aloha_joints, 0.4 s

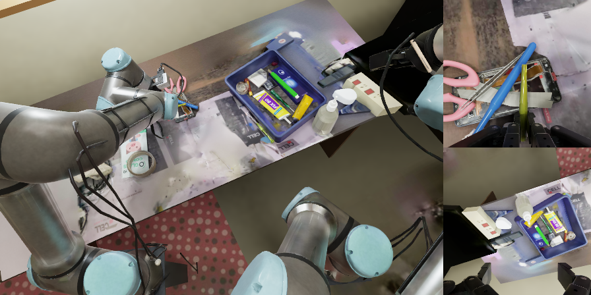R joints 44 -126 109 -95 -71 -42, 375 -373 433, 48 -2 -88, 1 100 -2, 87. L joints 74 -64 112 -144 -105 -111, 570 206 20, 2 -28 -96, -100 -7 0, 12. Camera -12 35 957, 39 -2 -92, -10 -100 -2
[1.288, -1.120, 1.952, -2.507, -1.836, -1.938, 0.13, 0.774, -2.202, 1.908, -1.659, -1.237, -0.726, 0.99]

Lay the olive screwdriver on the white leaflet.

[1.286, -1.148, 1.938, -2.456, -1.831, -1.939, 0.00, 0.774, -2.202, 1.908, -1.659, -1.237, -0.726, 0.99]
